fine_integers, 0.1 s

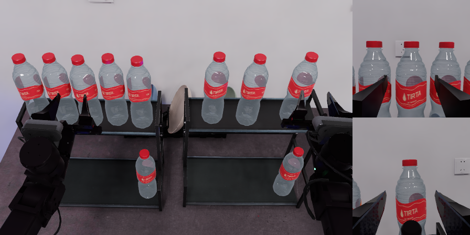R 446 -341 495, 97 -5 25, -4 -100 -3, 62. L 432 237 489, 97 -6 24, -7 -100 1, 63. Camera -129 -7 1030, 68 0 -73, 0 -100 1
44552,-34108,49486,19158,-795,24682,6210,43220,23699,48888,19008,-505,24220,6294

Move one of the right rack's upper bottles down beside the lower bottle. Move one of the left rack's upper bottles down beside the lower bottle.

47734,-34615,53494,18986,-500,24532,6152,46175,23015,53118,18967,-520,24456,6178
